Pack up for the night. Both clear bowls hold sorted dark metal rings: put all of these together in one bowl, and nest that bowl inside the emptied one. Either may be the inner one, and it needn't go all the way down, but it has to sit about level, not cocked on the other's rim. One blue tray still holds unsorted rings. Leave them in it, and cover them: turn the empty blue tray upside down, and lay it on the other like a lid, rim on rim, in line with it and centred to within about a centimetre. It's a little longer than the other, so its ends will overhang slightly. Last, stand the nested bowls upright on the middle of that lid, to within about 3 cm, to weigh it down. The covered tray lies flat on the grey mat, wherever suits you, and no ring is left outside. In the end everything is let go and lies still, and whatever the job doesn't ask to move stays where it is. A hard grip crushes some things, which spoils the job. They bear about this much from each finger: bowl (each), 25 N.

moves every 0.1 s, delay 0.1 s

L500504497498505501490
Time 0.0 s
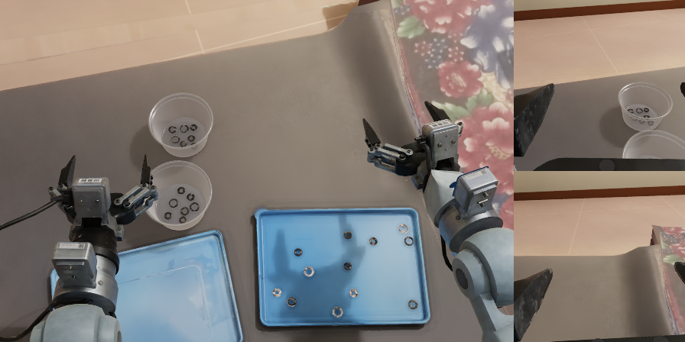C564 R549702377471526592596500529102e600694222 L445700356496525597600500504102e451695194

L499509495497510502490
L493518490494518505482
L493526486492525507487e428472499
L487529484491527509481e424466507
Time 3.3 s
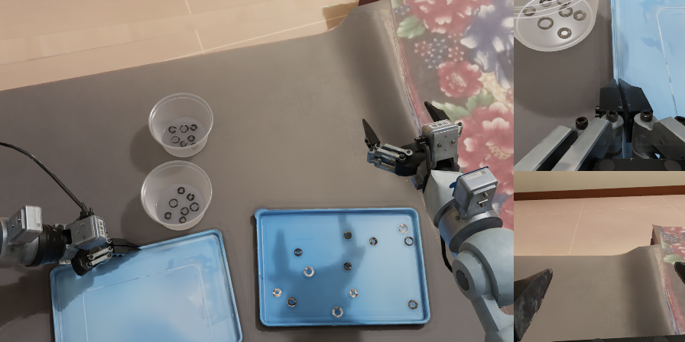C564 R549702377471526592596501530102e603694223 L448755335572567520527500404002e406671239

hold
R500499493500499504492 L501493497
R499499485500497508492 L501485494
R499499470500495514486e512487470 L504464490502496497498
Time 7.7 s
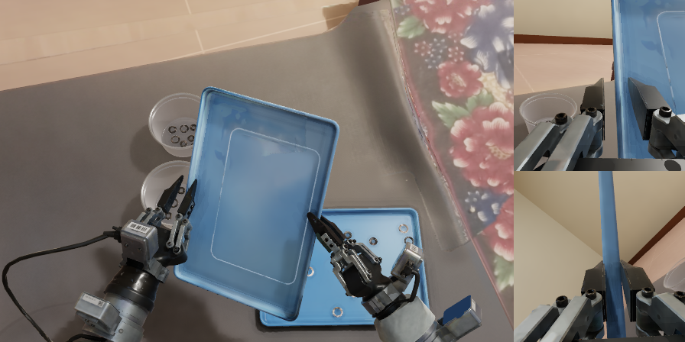C564 R515695330436476573535576555014e605684200 L475703346535502594592483466021e422681189

hold
L495498491
L490494482
R500497500502500495490 L488490482499503501500
R500494499505499491490e517495505 L490488486499507502500
R503486498511500482490e524491505 L492492496499511504500
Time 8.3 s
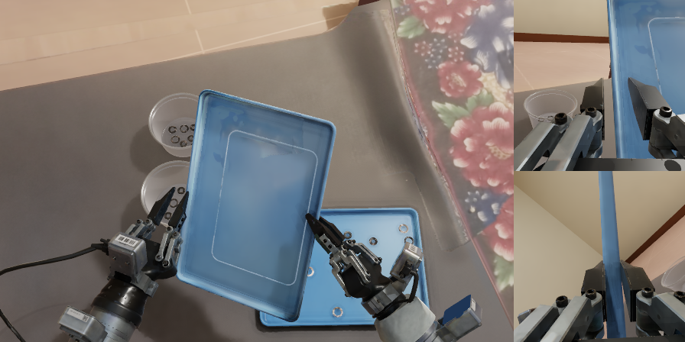C564 R515694329435478572538573557014e607684200 L471701340538503592591483463021e419677187

R503482497516501474490 L496499502498513506500
R505479495521503472490 L498506512498514507493
R506480494523504471490 L501510518498516507493
R507487492523504470490 L503517524497518509489
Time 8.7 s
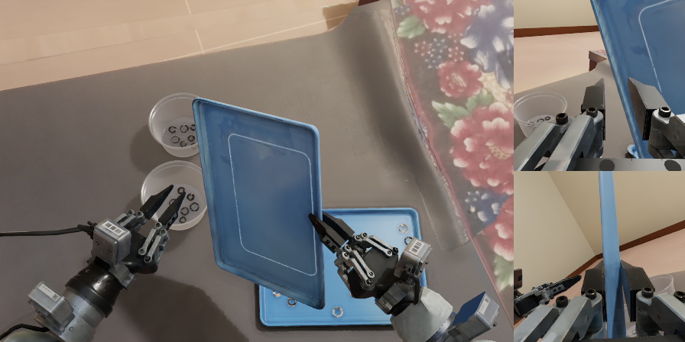C564 R516690327429487569563531571014e616678200 L472702342558510581581489443017e409672197

R508490491524504471490 L504520528497519510492
R509498490524505471490 L506522532497519511486
R509504489524505471490 L507525535497519511490
R510513488522504471490 L511525535497520511500
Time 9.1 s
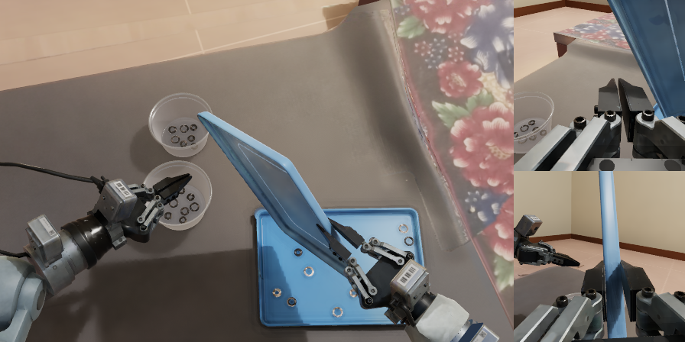C564 R519690323428494569568475568014e619673196 L476710352577524560562497422000e407674221

R511519489521504471490 L512526535497519512500
R512528488519504471490 L515525534497518512500
R512534487518503471490 L518526531497518512500
R513544486516503471490 L524525526498516512500
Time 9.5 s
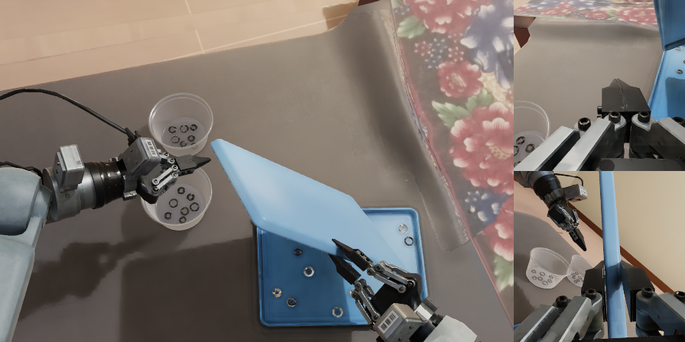C564 R522699319430501571553434553014e618670190 L481720362585538538540501409000e412674246

R514549486514503472490 L527525522499515513500
R514556486511503473490 L536526512499514512500
R512558485510502474490 L541526507500513512500
R510552486508502480490 L551530496501512512500
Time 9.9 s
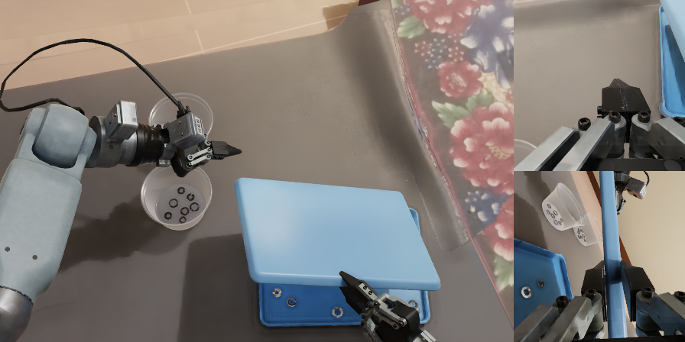C564 R529722313436515575516407532014e614668185 L496732369582555517517506402000e425670270

R508545487505503484490 L558530488501512512500
R506531491503503490490 L559529481501510511500
R503518494502502494490 L556527479502509509500
R502509498501501497490 L540520482502507506500
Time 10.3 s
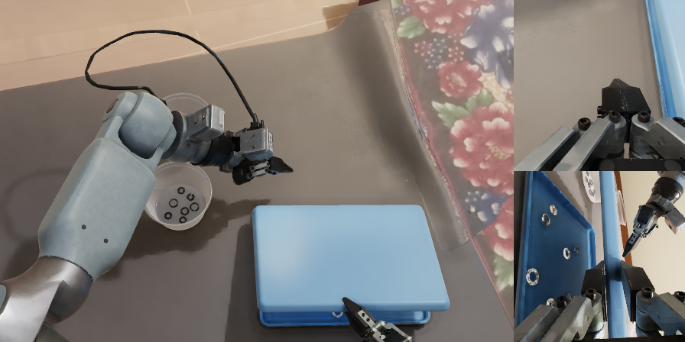C564 R532736309441521578500404526014e613668184 L518743364574567508502509400000e436670277

R500502500e504500503 L528514486501505504500
Re505500503 L511507494
L504502498
R500498501
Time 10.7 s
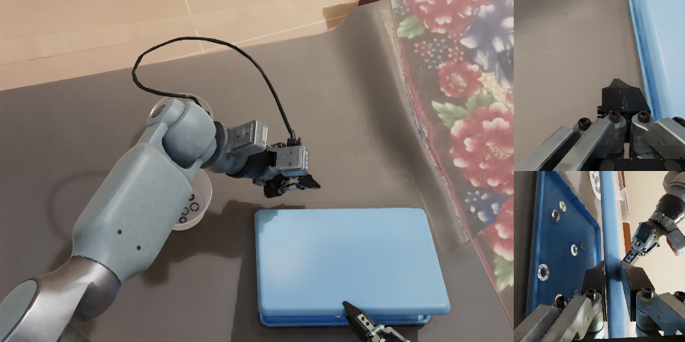C564 R532737308441522578499404527014e613668184 L526746361572569505497510401000e440672278

R501498501
hold
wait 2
R499505501 L502510493499501504500
R498510501501500501490 L504519486498504509500
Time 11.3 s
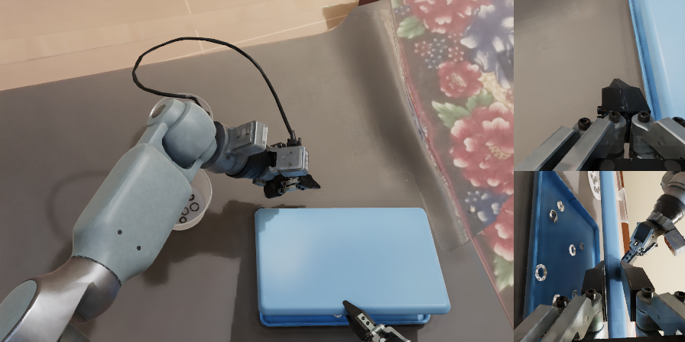C564 R532736309442521578500403526014e613668184 L525747361571570505497510401000e440672278

R498511501 L508518484498505508500
R498509500 L507512487499504506500
R498505500497499500514 L501507492499502504500
R498503499494499500509 L502501494
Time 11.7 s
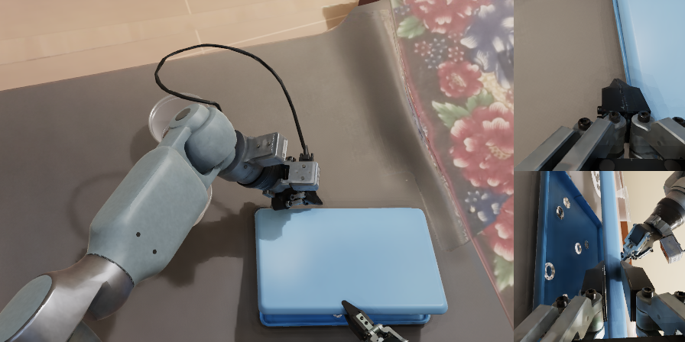C564 R531740309441521578501404527015e612670186 L527754355563577500491507401000e442672279

R499503500491499500520 L502499495
R500504501488500500514 L501499496
R500507502487500500514 L500501497e494496501
R500508502487500500507e507501506 L500501498e494495502
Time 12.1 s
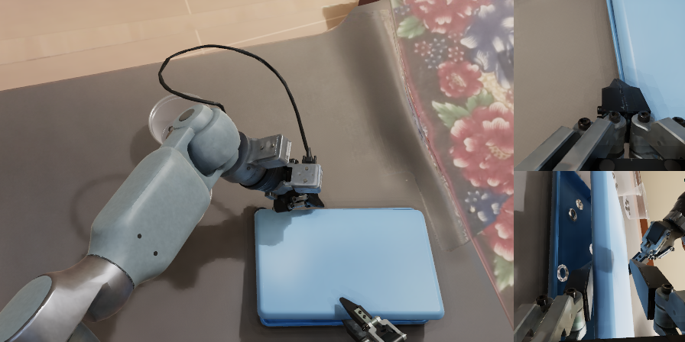C564 R531743309441534573500409543036e613670186 L528754355564577499491507401000e442671279

R500510502487499500500e507503509 L498502498
R499511502487499500500
R499508502490500500500
R500506503493500500500
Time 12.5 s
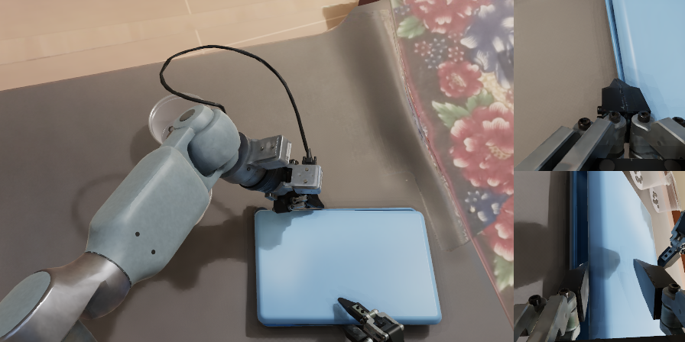C564 R531748309441547565500419559039e615671188 L527754354563577499491507401000e441670279

R501503500496500500500
R501500498
R501499493
R501500490
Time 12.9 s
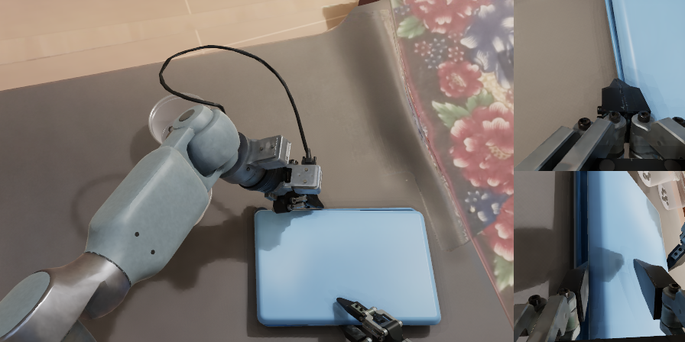C564 R531749308441549564500421561039e615671188 L527754354563577499491507401000e441670280

R500499485 Le496495503
R500498482 Le496495503
R499499487
R499501494 L501499501
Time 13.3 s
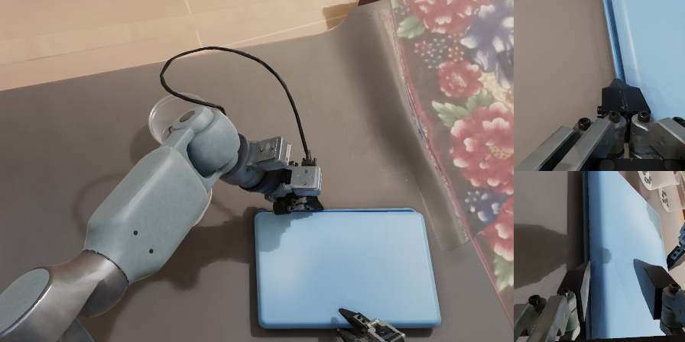C564 R531748303441549564500421561039e615668186 L527754354563578499490506401000e440669280

L502498501
L501498501
hold
hold
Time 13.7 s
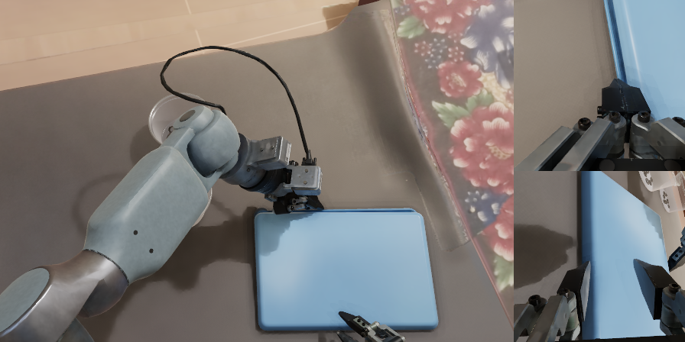C564 R531748303441549564500421561039e615668185 L527754354563577499490506401000e440669280

hold
hold
R499504500 L501498500
R498508501 L502495500
R498509502 L502496498
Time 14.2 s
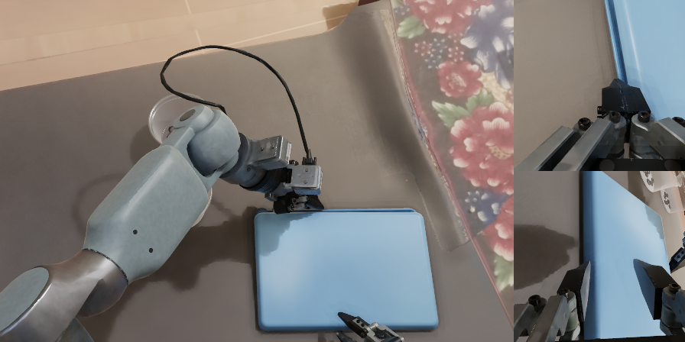C564 R531749303441550564500421561039e615668186 L527754354563578499490506401000e440669280

R499508503 L501498495
R500505504 L500500493
R500502504 L501501493
R499500503 L501500495
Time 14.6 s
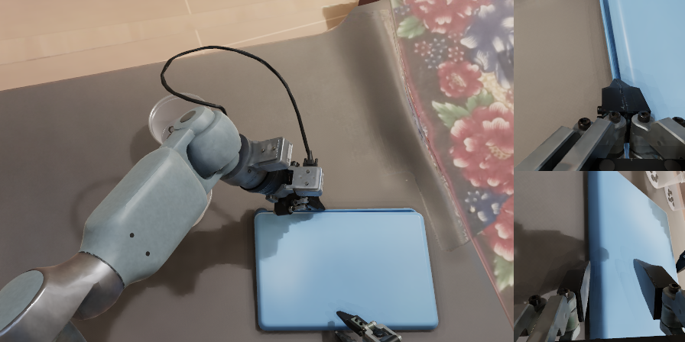C564 R531751305441550564499421561039e615670187 L528753352563578499491507401000e438669279

R499501502 L500500497
R500500502 L500501497
L501502497
R500497501 L501502497
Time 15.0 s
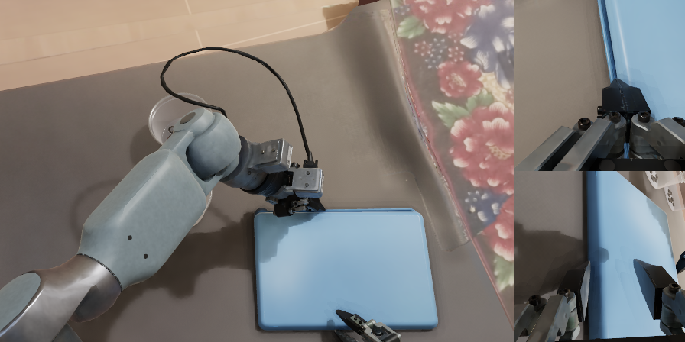C564 R531752305441550564499421561039e614670187 L528752352563578500491507401000e437669279

R500494501 L501502497e497496502
R500491502 L501501498e496496502
R501490503 L499501498
R501491503
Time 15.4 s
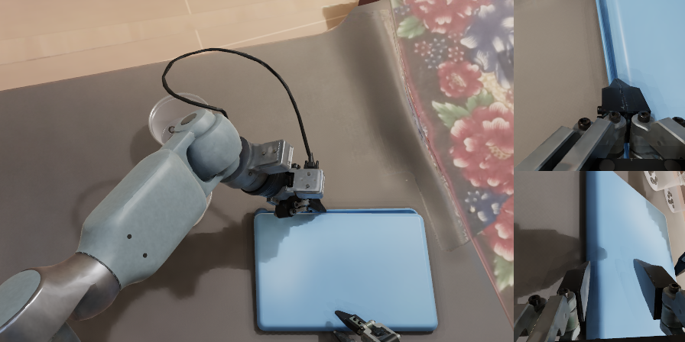C564 R530750304441550563499421562040e615670187 L528752352563577499491507401000e437669279

R502493503 L500499499
R502495505 L500499501
R502497507 L500499503
R502497508 L500500504
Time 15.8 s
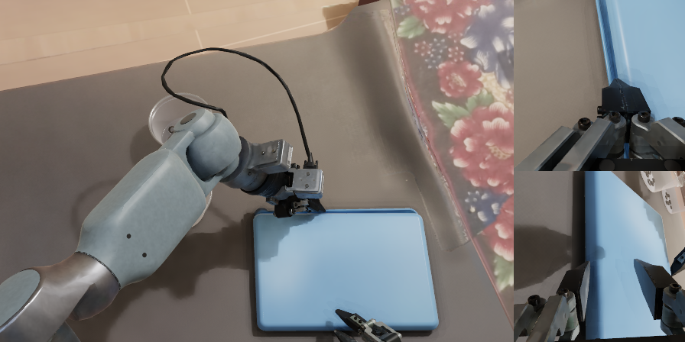C564 R530749304441550563499422562040e615669187 L527752352563578499491506401000e437668280

R502497508 L501500504
R502498506 L501500503
R502498505
R502498504
